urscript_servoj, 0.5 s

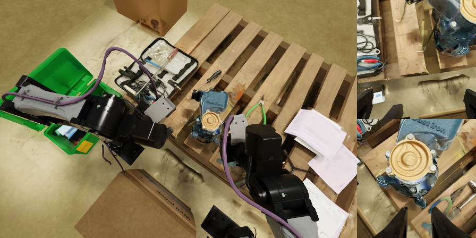R joints 45 76 76 -52 -3 -3, 240 -56 257, 39 47 -79, 76 -64 -1, 23. L joints -68 63 72 -81 -30 -53, 152 155 261, 56 -7 -82, -17 -99 -3, 89. Camera 56 5 768, 26 20 -95, 61 -79 0
servoj([0.7894, 1.3307, 1.3214, -0.9110, -0.0590, -0.0609]) # right
rq_move(190) # right
servoj([-1.1924, 1.0949, 1.2561, -1.4078, -0.5205, -0.9268]) # left
rq_move(2) # left

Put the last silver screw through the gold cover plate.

servoj([0.8396, 1.1986, 1.2528, -0.9841, -0.0140, -0.0177]) # right
rq_move(188) # right
rq_move(0) # left
